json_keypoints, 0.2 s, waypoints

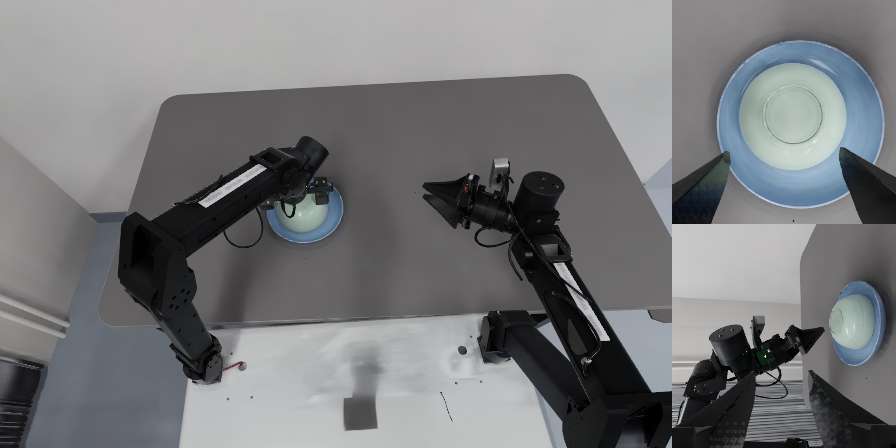R 252 -162 247, 53 83 -17, -1 -19 -98, 37. L 342 107 121, 41 4 -91, 6 -100 -2, 76. Camera -131 22 843, 48 -1 -88, -6 -100 -2
{"right": {"points": [188.2, -261.9, 267.2, 252.3, -156.9, 275.1, 251.6, -167.6, 219.5]}, "left": {"points": [293.0, 101.4, 230.0, 345.0, 59.0, 119.7, 339.3, 154.3, 121.7]}}

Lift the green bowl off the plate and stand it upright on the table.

{"right": {"points": [188.1, -262.3, 267.5, 252.1, -157.3, 274.9, 251.3, -167.7, 220.3]}, "left": {"points": [318.9, 92.3, 193.8, 371.0, 49.8, 83.5, 365.4, 145.0, 85.4]}}
